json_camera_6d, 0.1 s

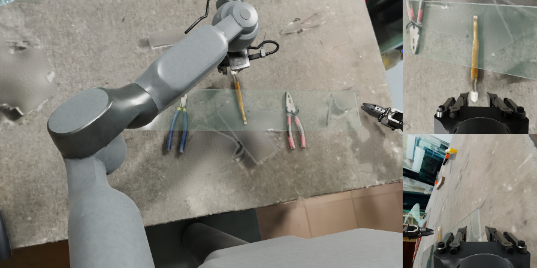R 515 -86 970, -81 -47 35, 31 18 94, 36. L 90 -183 907, 10 15 98, -97 23 7, 35. Camera 867, 16 -21 -96
{"right": {"position": [0.515, -0.086, 0.970], "rotation": [0.503, -0.865, -0.002, 0.308, 0.176, 0.935], "gripper": 0.036}, "left": {"position": [0.090, -0.183, 0.907], "rotation": [0.211, 0.963, -0.169, -0.972, 0.225, 0.068], "gripper": 0.035}}

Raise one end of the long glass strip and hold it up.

{"right": {"position": [0.514, -0.085, 0.974], "rotation": [0.503, -0.865, -0.007, 0.310, 0.172, 0.935], "gripper": 0.036}, "left": {"position": [0.091, -0.183, 0.907], "rotation": [0.211, 0.963, -0.170, -0.972, 0.225, 0.067], "gripper": 0.034}}
